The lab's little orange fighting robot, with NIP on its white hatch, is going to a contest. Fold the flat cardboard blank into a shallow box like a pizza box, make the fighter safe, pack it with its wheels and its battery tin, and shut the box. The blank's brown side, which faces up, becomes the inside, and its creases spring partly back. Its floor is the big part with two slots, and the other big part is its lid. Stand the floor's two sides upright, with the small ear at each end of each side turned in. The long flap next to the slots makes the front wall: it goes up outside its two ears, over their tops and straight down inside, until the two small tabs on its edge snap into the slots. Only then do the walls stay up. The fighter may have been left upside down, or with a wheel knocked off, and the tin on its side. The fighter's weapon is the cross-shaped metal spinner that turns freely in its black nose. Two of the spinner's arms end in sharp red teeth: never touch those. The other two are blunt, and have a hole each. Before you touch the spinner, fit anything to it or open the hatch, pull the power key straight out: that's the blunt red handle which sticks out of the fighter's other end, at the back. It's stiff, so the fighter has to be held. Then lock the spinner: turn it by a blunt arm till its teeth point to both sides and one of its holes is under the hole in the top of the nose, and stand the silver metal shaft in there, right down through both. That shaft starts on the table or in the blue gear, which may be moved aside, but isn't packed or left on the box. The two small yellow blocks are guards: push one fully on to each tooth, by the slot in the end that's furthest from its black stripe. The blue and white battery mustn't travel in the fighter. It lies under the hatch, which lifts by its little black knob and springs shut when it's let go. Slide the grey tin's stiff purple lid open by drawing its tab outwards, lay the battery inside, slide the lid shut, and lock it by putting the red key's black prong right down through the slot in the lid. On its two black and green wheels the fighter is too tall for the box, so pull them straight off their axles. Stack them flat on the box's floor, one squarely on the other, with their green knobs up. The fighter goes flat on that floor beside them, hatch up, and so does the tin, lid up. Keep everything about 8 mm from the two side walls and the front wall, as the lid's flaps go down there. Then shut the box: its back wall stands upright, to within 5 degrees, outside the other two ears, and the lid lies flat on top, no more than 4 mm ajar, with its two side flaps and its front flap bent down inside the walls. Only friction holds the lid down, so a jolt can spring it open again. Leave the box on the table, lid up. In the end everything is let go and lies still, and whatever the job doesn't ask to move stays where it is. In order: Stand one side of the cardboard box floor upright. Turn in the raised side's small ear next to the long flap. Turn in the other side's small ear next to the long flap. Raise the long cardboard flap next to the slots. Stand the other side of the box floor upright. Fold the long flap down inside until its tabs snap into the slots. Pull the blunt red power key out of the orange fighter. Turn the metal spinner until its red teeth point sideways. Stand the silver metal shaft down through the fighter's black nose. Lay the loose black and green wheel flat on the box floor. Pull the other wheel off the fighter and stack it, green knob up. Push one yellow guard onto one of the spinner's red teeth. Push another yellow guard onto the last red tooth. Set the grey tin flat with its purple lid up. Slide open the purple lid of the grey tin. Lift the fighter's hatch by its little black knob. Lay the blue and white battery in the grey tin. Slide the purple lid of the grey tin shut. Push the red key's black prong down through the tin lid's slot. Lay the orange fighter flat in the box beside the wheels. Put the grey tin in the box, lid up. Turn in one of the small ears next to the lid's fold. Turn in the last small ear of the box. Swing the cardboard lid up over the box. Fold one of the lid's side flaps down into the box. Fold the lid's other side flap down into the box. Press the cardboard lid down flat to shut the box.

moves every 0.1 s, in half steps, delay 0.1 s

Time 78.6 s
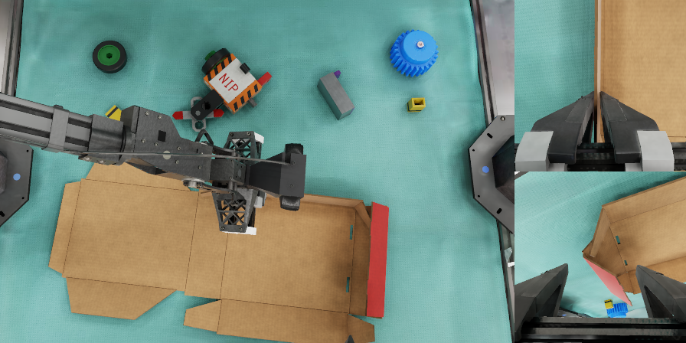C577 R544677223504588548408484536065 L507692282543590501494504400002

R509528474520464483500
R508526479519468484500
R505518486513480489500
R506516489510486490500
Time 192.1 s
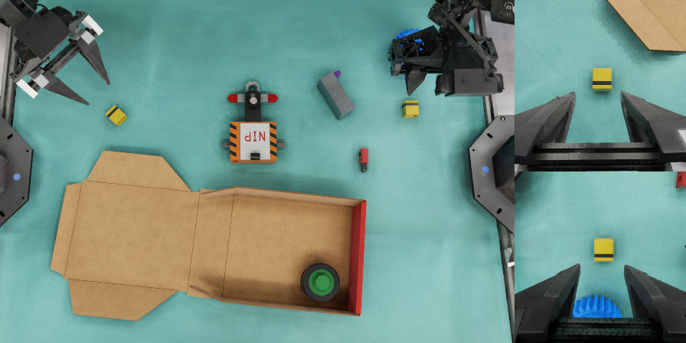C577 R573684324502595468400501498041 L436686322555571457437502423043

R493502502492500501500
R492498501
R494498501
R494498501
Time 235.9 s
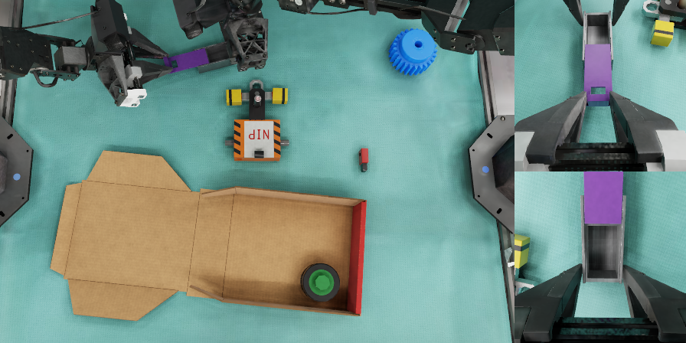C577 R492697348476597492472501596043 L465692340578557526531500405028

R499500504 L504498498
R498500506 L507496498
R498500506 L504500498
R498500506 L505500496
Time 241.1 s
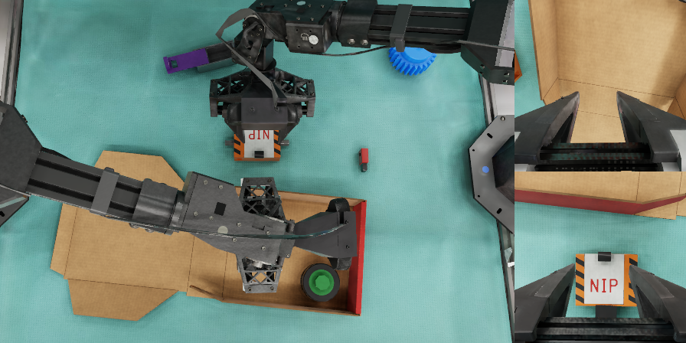C577 R505680301501587450400501500051 L502681265497599515503515401035

L518486496499502492500
L517486497500502493500
L515486496500502493500
L517486497500502493500
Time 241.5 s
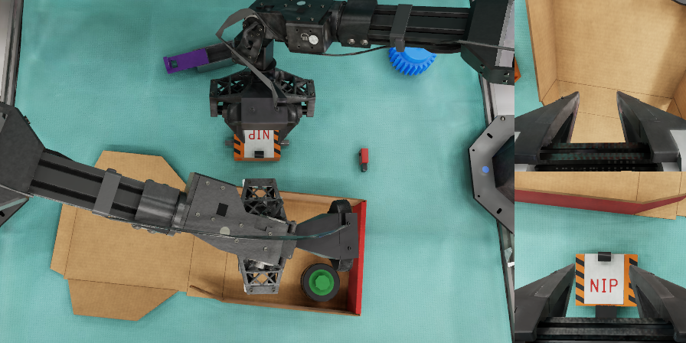C577 R505680301501587450400501500051 L503681264497599515503515401035

L512488497499502494500
L508492496
L504494498
L503496500
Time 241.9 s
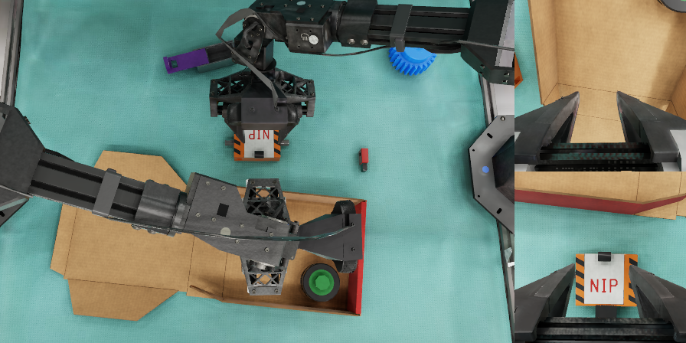C577 R505680301501587450400501500051 L504680264499599515503515401035

L503496500
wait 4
R499518494500500500481
R498530489500498500481
R499540487498498499489
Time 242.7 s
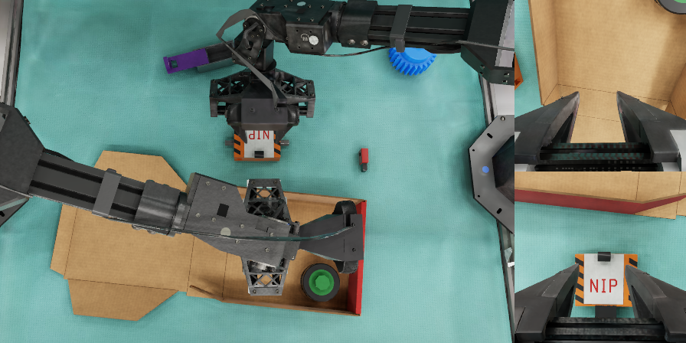C577 R505681301501587450400501500038 L505680264500599515503515401035

R501542486
R504546488
R503540490
R503538492
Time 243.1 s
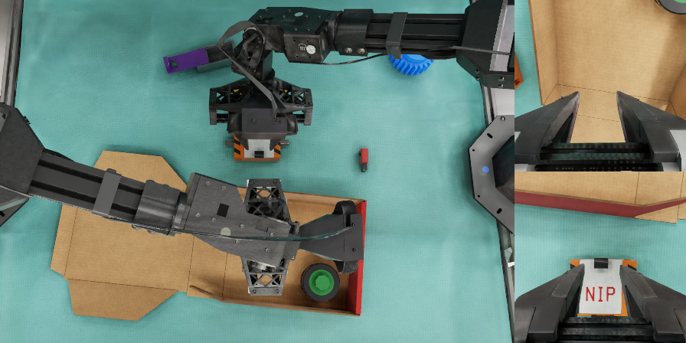C577 R504684299500587450400499499033 L505680264500599515503515401035

R506538495
R506538495499498494500
R506536495499498494500
R505532496
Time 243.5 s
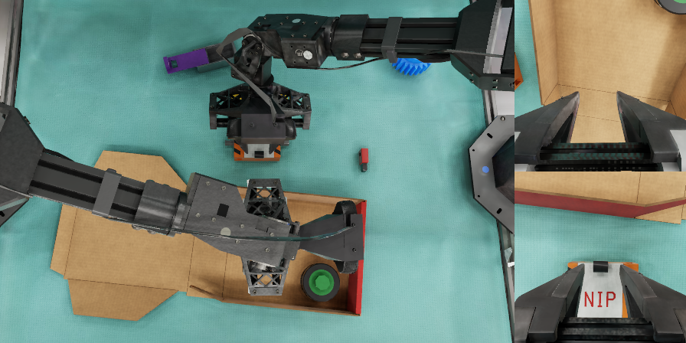C577 R504687299500587450400499499033 L505679264500599515503515401035

R505528496
R507524498
R507522498
R507522498
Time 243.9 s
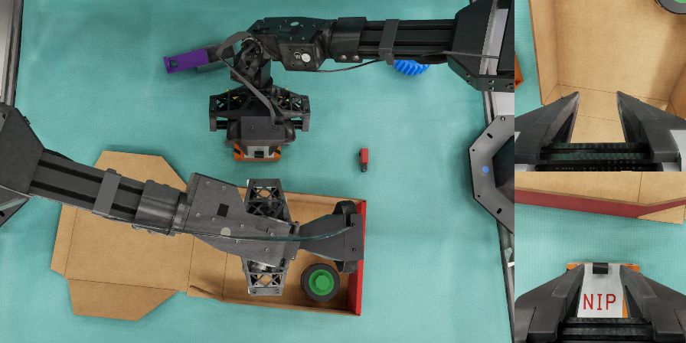C577 R504688298500587450400499499033 L505679264500599515503515401035

R507522498
R504514498
R504510498
hold
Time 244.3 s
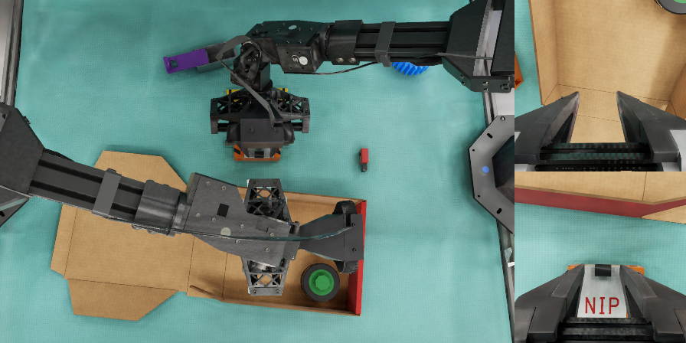C577 R505691298502587450400501499033 L505679264500599515503515401035

hold
hold
hold
R500500500500500500467
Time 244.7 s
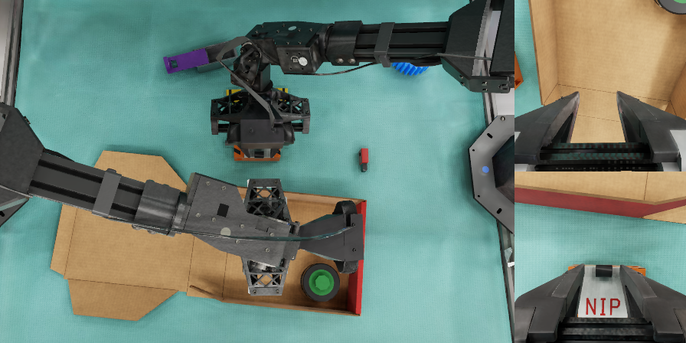C577 R505691298502587450400502498033 L505679264500599515503515401035

R500500500500500500467
R500500500500500500482
R500500500500500500485
R500500500500500500485
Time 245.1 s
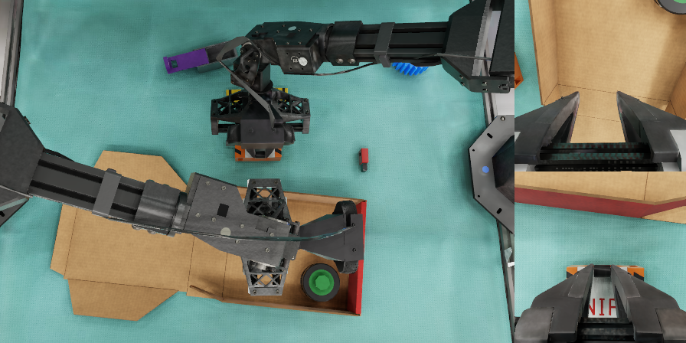C577 R505691298502587450400501498015 L505679264500599515503515401035

R500500500500500500485
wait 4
R500476510493500500490 L500500500500500500493
R499452519486500499490 L499500502500500500493
R495436536480500500490 L500500500500500500495
R492434554476502502490
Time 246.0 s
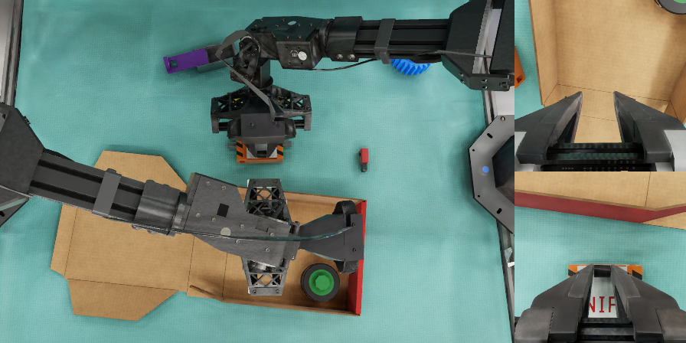C577 R506687298504584445400503497015 L505679264500599515503515401029

R493452560480504503490 L499494529
R492466561483504503490 L499486559
R493474557486504502490 L497480582
R496482546492504501490 L497482572
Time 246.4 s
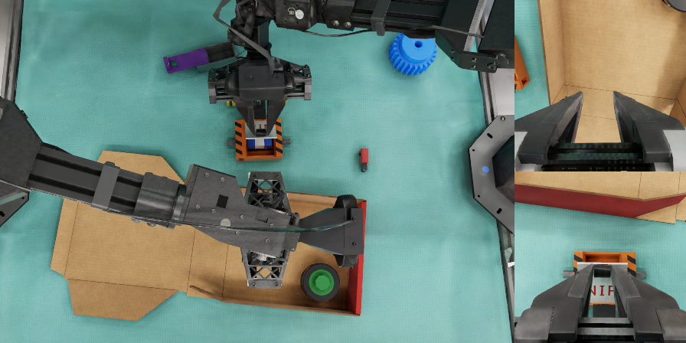C577 R505680305505576435400503496015 L505678268500599515501515401029

R496488549492504501490 L497492572
R496492556489504502490 L494502572500496500500
R497496565486506502490 L494504582
R500498554492506501490 L494502565
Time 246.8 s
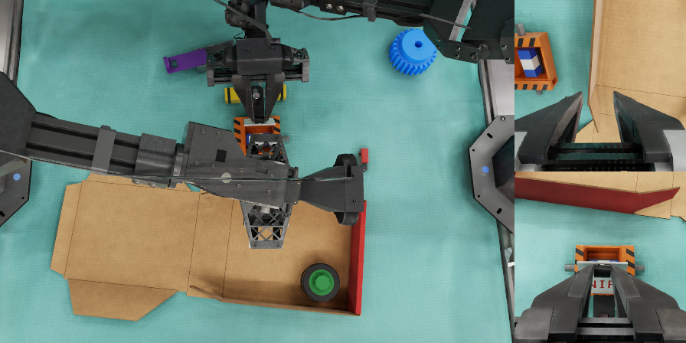C577 R504678310505571430400502495015 L505677280500599515502515401029

R498508556493506500490 L495510561
R500516554491504498490 L494516558
R500522554490504500490 L496520556
R500522540493504500490 L495516551
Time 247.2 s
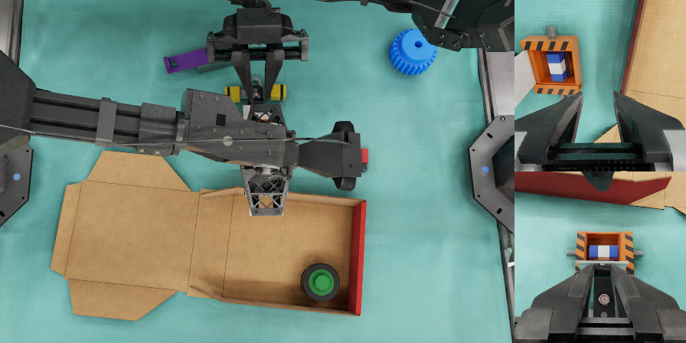C577 R504678318503566425400501497015 L505679291501599515503515401029

R501520526 L494518542
R499516512497498498490 L493520532
R498514509 L491522528
R500512507497498500490 L491524528
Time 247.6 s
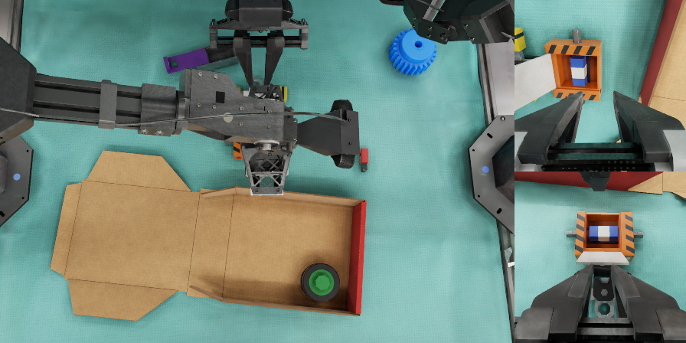C577 R504680323502563423400501498015 L506680297502599515503515401029

R500512507 L491526523
R498512506498500499490 L492524521
R498512506 L490526520
R500512507498500499490 L490528520
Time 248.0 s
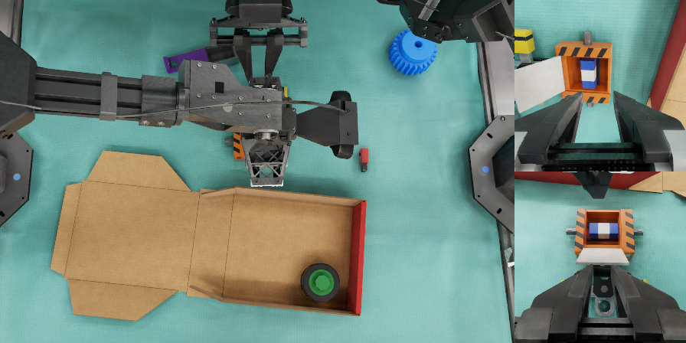C577 R504681324502562421400501498015 L506681300503599515504515401029

R501512506 L490528520
R499510504 L489524514
R499508502 L488524509
R499506502 L491522506
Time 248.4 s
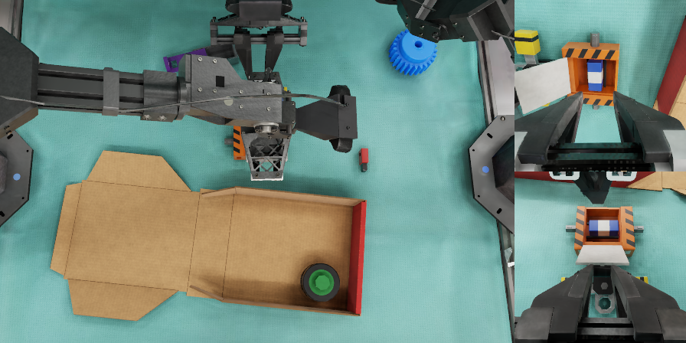C577 R504682325502561421400501499015 L506682303503599515504515401029

R499506502 L491520506
R500506500 L489520504
R500506500 L490518503
R500504500 L492516504
R500504500 L496510505
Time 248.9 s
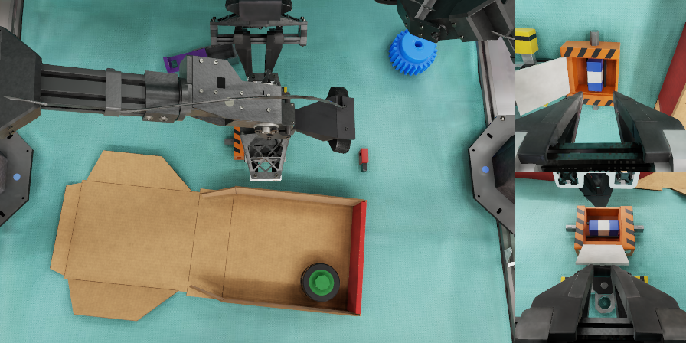C577 R504682325502561421400501499015 L505683303501599515504515401029

R500504500 L499504502
R500504500
R500504500
R500504500
R500504500 L498512503
R500504500 L496522505
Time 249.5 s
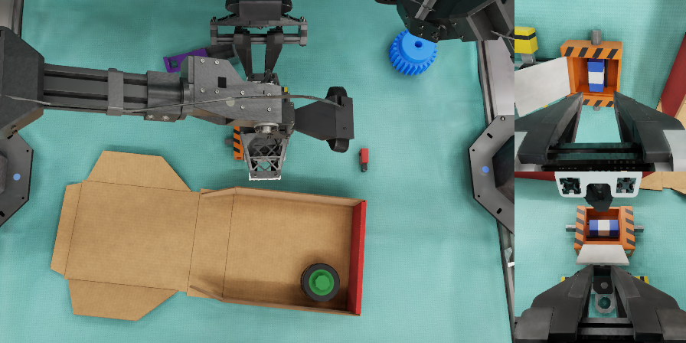C577 R504682325502561421400501499015 L505684303500599515504515401029

R500504500 L497526508501502498500
R500504500 L500518507
R500504500 L500514507
R500504500 L498514506
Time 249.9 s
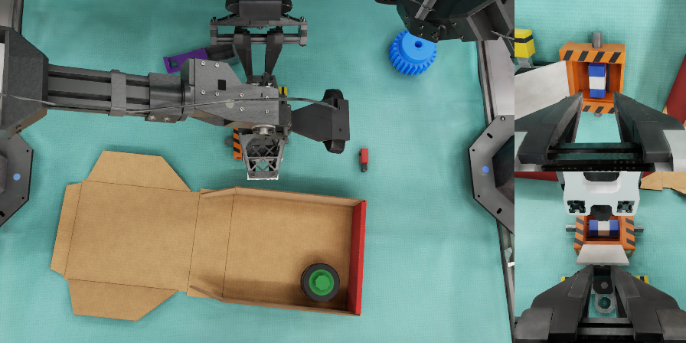C577 R504682325502561421400501499015 L504688304501599515503515401029

R500504500 L498516506
R500504500 L498518506
R500504500 L498518506
R500504500 L498512506
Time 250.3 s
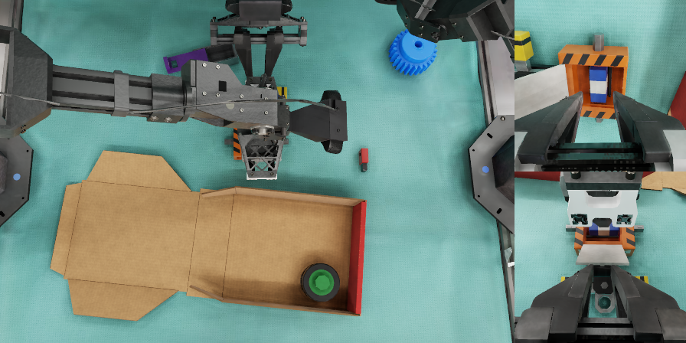C577 R504682325502561421400501499015 L504691305501599515503515401028

R500504500 L499506504
R500504500 L499504502
R500504500
R500504500
R500504500
R500504500
R500504500
R500504500
R500504500 L500504500501502498500
R500504500 L500506500
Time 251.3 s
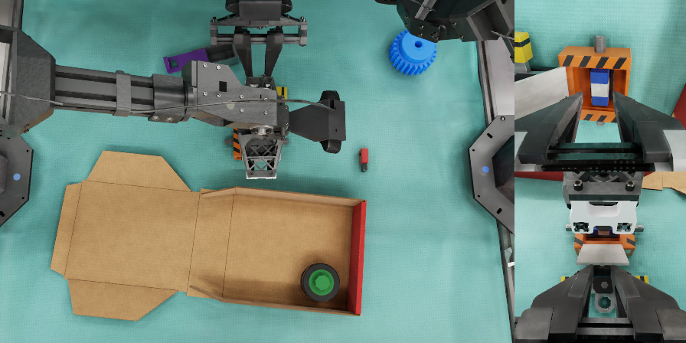C577 R504682325502561421400501499015 L504692305501599516503516401028

L500510500
L501514498
L500514497
L500514497
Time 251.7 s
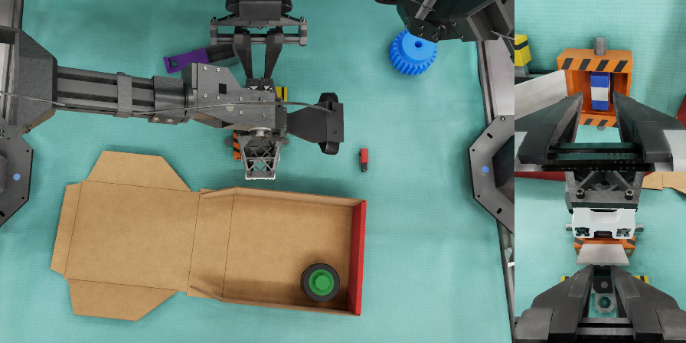C577 R504682325502561421400501499015 L504694306502599516502516401028

L498516499
L500516497
L501508498
L501504498
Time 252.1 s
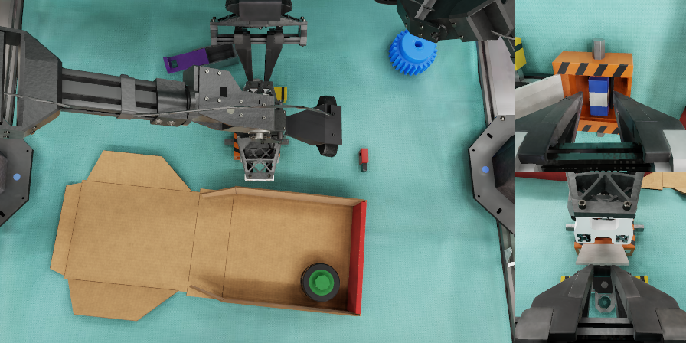C577 R504682325502561421400501499015 L504696306502599516502516401028

hold
hold
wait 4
L501500498500498500472
L501500498500500500472
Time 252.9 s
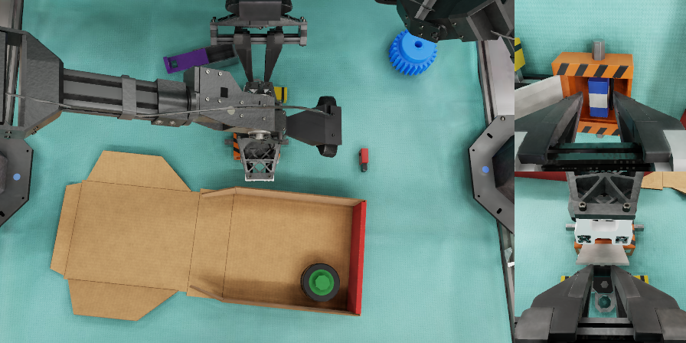C577 R504682325502561421400501499015 L504697306502599516502516401023

L500498500503500500483
R498504499 L499498502500500500483
L500498500500500500483
hold
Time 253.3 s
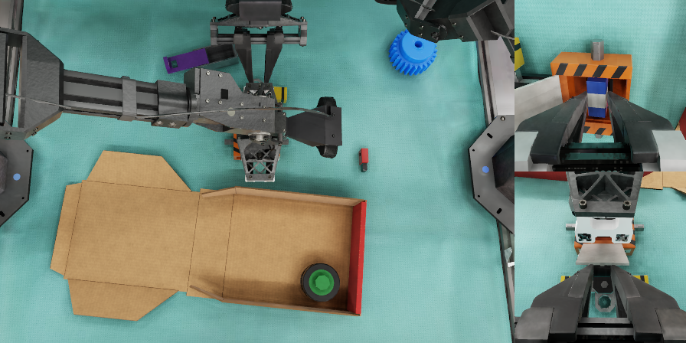C577 R504683325502561421400501499015 L504697305501599516503516401018

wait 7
L502472501
L502446501
L498410503
L491382508
L467402518501492496490
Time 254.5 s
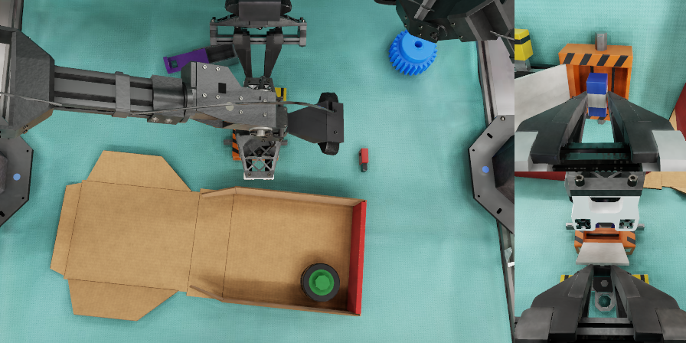C577 R504683325501561421400501499015 L502690306499599516502516401017

L450432528502486494490
L438456526501484496490
L457474518500490497490
L465478514500492497490
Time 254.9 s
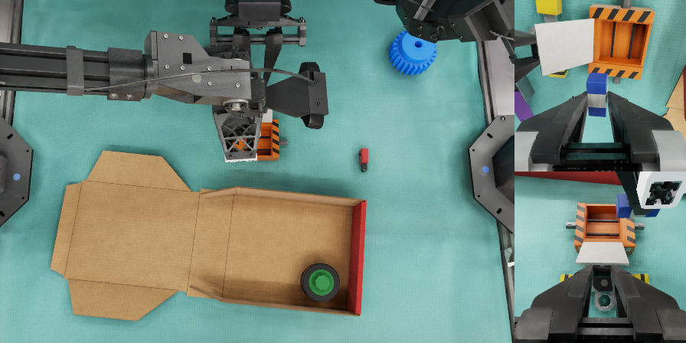C577 R504683325502561421400501499015 L494679310499599516509516402017

L464484511500492497490
L466484512500492497490
L472484511500494497490
L477486508500494497490
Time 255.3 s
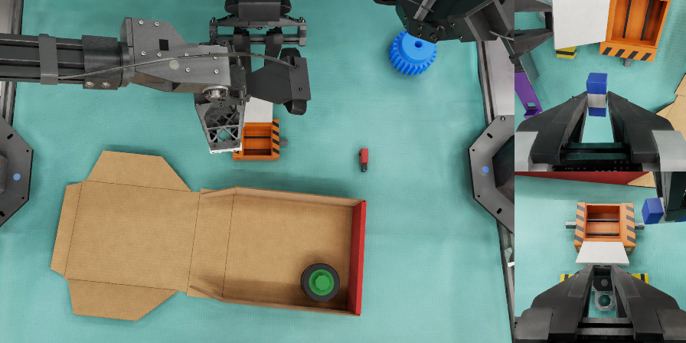C577 R504683325502561421400501499015 L488678313498599516513516402017

L482490504
L483490503501496498490
L485490504
L484488505501496498490
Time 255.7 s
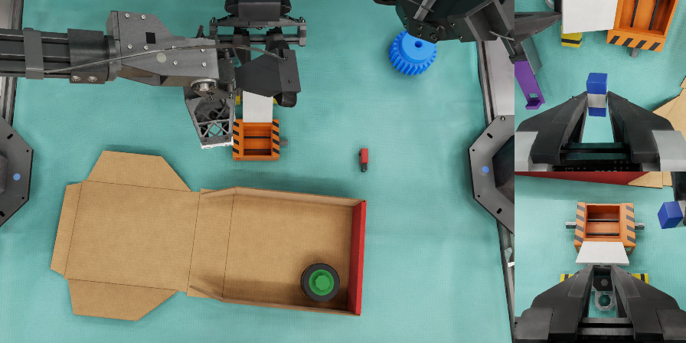C577 R504683325502561421400501499015 L485677314498599516516516403017

L484490505
L490492503
L494494501
L500494500
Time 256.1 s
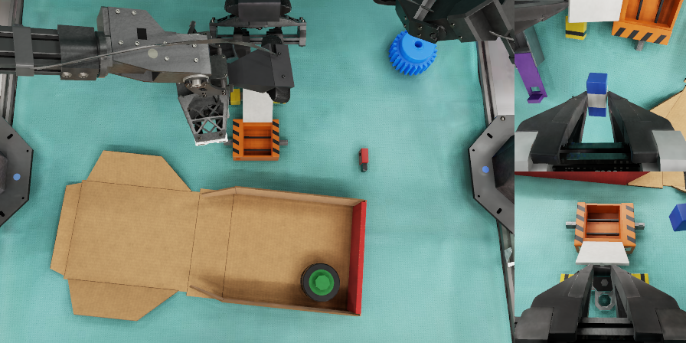C577 R504683325502561421400501499015 L483676315497599516517516403017

L500494500
L500494500
L500494500
L498496499
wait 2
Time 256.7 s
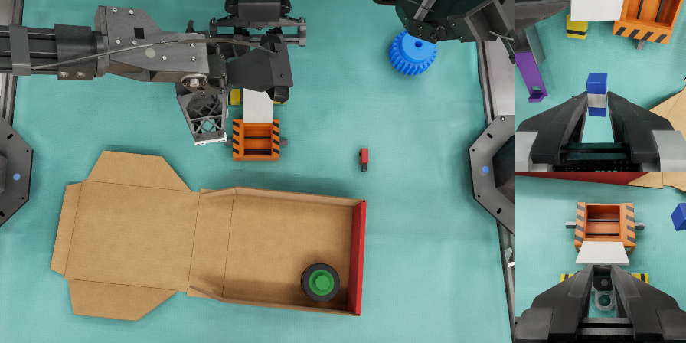C577 R504683325502561421400501498015 L483676315498599516517516403017

hold
hold
R500500500500500500517
R500500500500500500517
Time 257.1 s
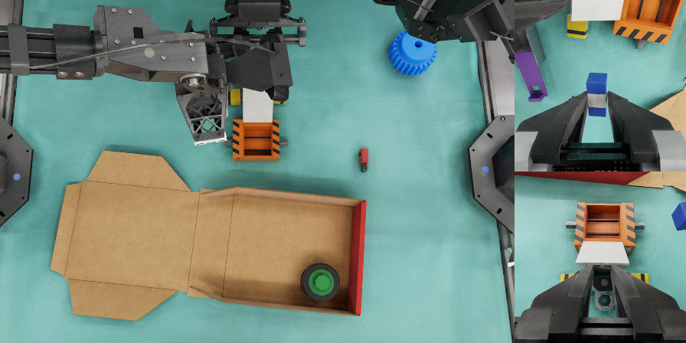C577 R504683325502561421400501498016 L483676315498599516517516403017

R500500500500500500514
R499494504
R500492510
R500492507
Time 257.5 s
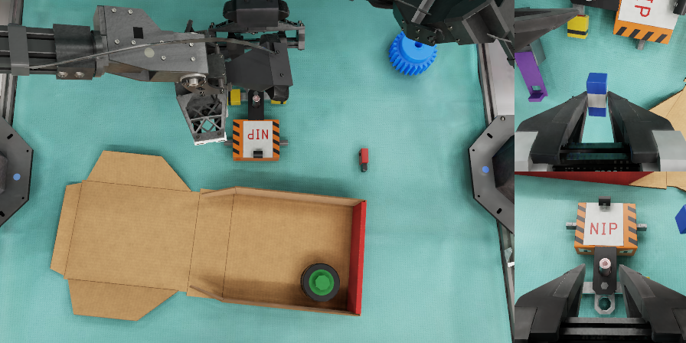C577 R504684324504562421400502497031 L483676315498599516517516403017

R500494507
R501470523500508500500
R504448538500514500500
R510456547502528501500
R513468549506540502500
R516486542507546500500
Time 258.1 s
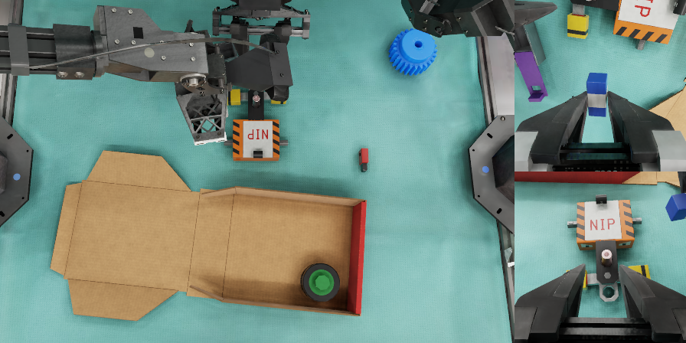C577 R505680329496561421400504508031 L483676315498599516517516403017

R517496535507546500500
R516498532506546499500
R518498533506548499500
R517498535506548499500
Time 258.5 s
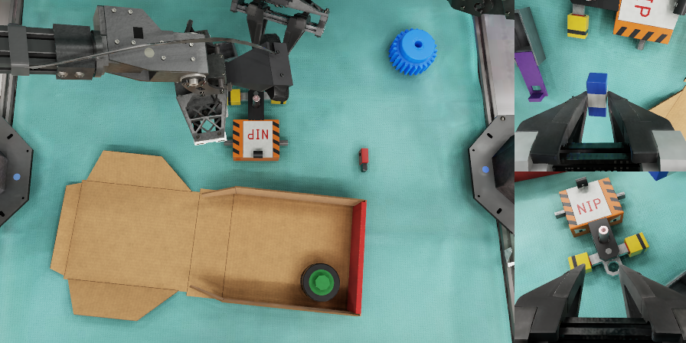C577 R508681335476564427407505535031 L483676315498599516517516403017

R517500537506548499500
R516500532504542501500 L504508528498496499490
R514498525504536501500 L506518556498492499490
R512498524503532500500 L508526580497488500490
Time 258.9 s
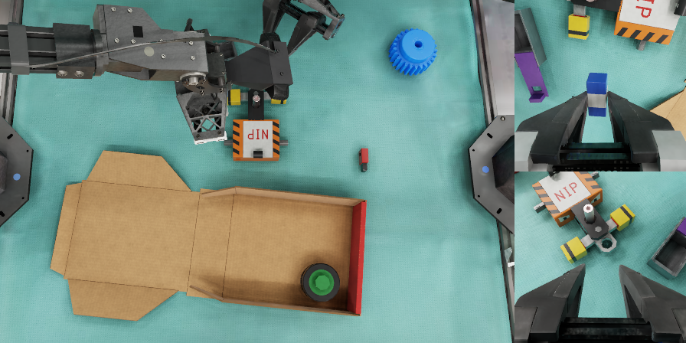C577 R510683341458566438419504559031 L483676316499599516518516403017

R509496514503522500500 L507524565497490500490
R510496517503524500500 L505524564496490499490
R512500521503528500500 L506528569496492499490
R513500522503530500500 L504528575496490499490
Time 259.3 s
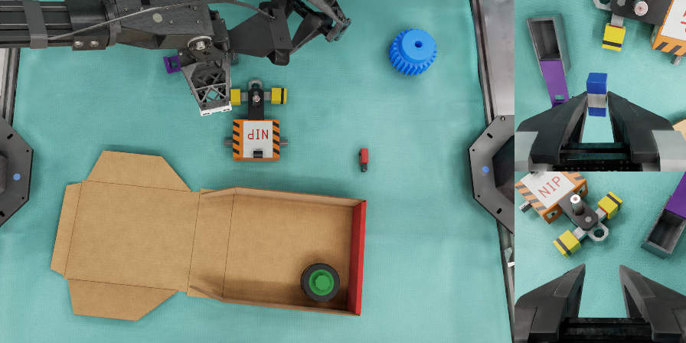C577 R512684343450568446429504570031 L483679328498599515524515404017

R515500523503532500500 L499528576497490500490
R513500522504530498500 L500524567498492499490
R511498518504526498500 L500524554498494499490
R510498517503522500500 L501520546497494500490
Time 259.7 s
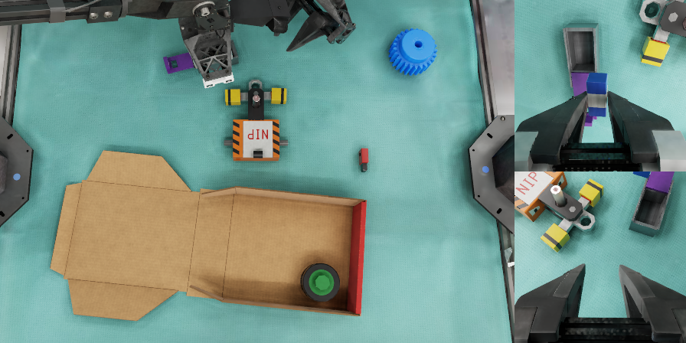C577 R513685347443569455441504581031 L483682339497599514528514405017

R507498510502514501500 L501514528
R509500514503518500500 L504510515
R513500517501524498500 L505508506
R513500519503524500500 L504506505
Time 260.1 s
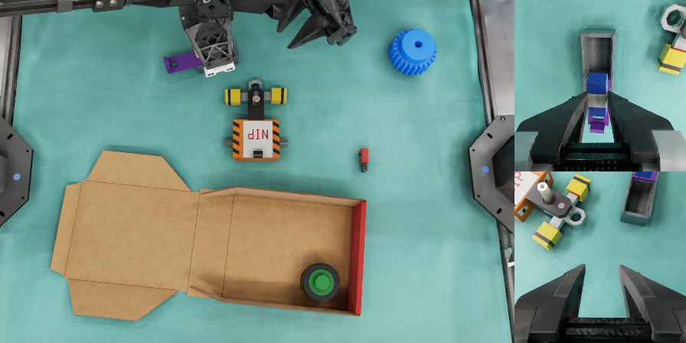C577 R515686349438570464452503588031 L482684344497599513531513406017

R511500516503518500500 L502506504
R511500513501516498500 L502506504
R511500513501518498500 L502504504
R513502517501522498500 L502502504
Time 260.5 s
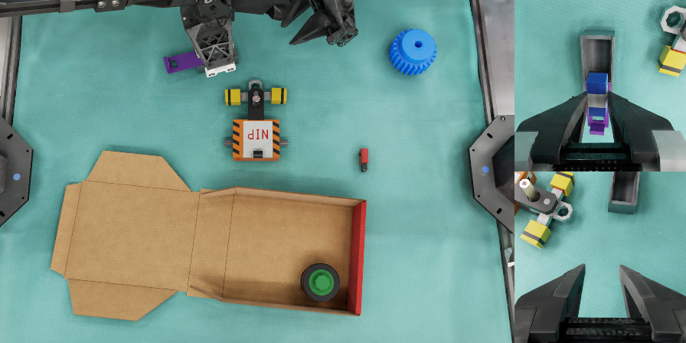C577 R516687352435571471462502592031 L483685344497599513530513406017

R513502517503522500500 L500502503
R510498510502514501500
R508498506500506500500
R505498504
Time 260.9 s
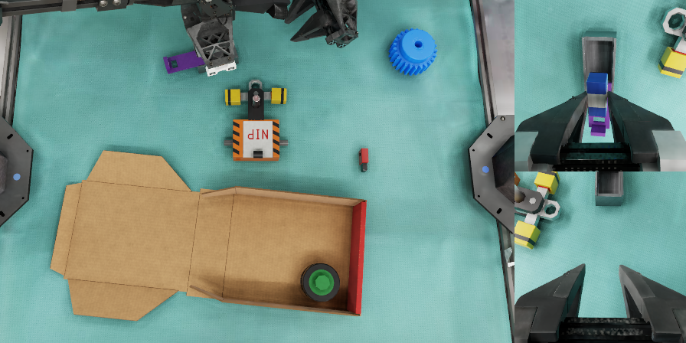C577 R517687354433571478471502596031 L483685344497599512531513406017

R504498501
R504498501
R504498501
R503496502
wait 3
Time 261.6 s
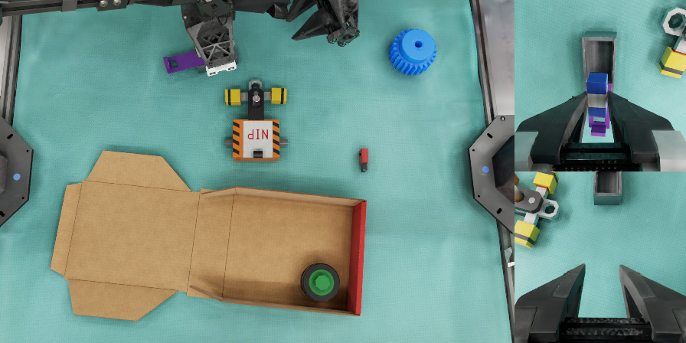C577 R517687354433571479471502596031 L483685344497599512531513406017

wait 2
L508508503
L517516507
L520520510
L518518509
L515514506
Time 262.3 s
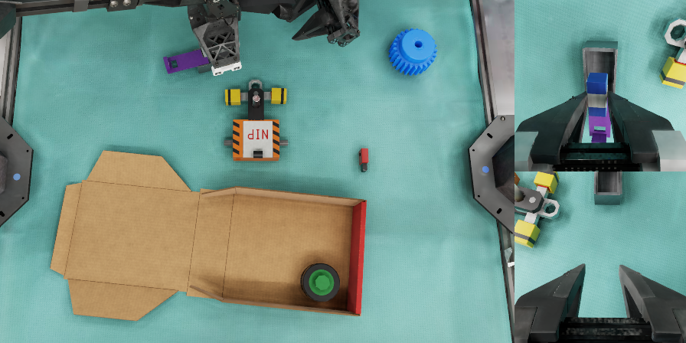C577 R517687354433571479471502596031 L485687345497599512531513406017

L514512505
L512510504
L508512503
L504514501
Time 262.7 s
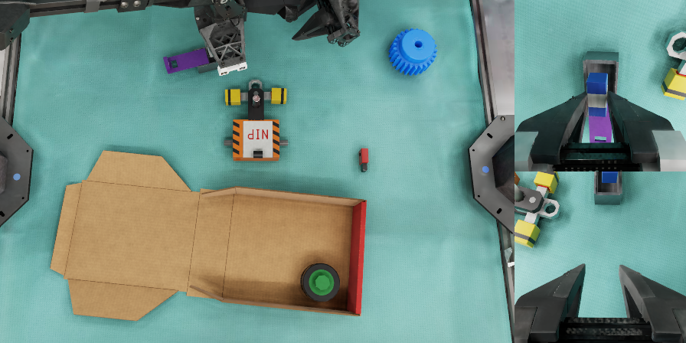C577 R517687354433571479471502596031 L487689347497599512530513406017

L503510500
L503506500
L501504498
hold
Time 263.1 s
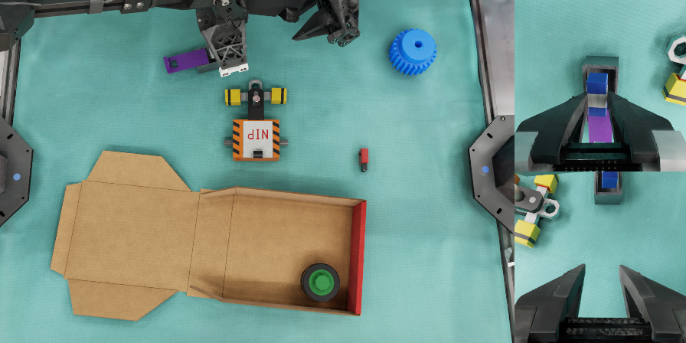C577 R517687354433571479471502596031 L488691347497599512530513406017

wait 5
L500504497500496500490
L498508496
L498514496
L496516495
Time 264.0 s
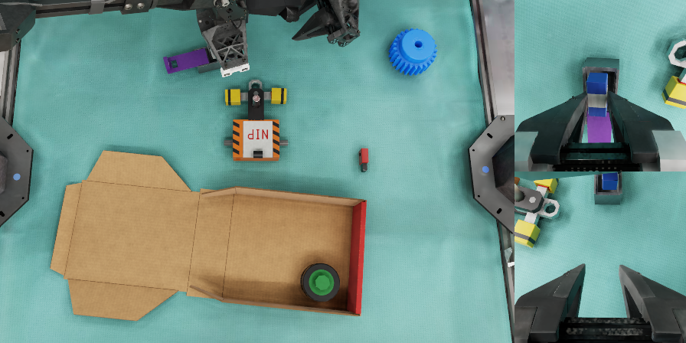C577 R517687354433571479471502596031 L488692347498599512532513406017

L496516495
L498518496
L498514496
L498508496
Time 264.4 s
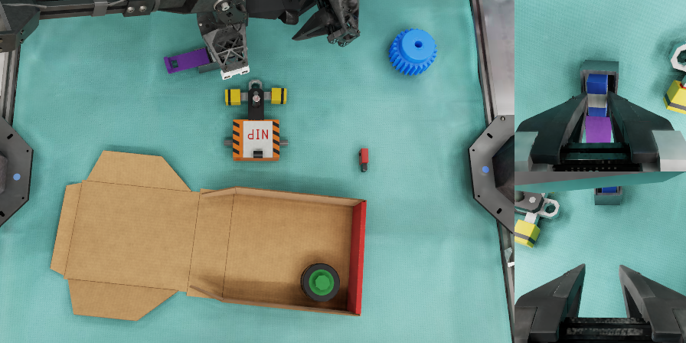C577 R517687354433571479472502596031 L488694347498599512532512406017

L498504496
L496504495
L496504495
L498502496
hold
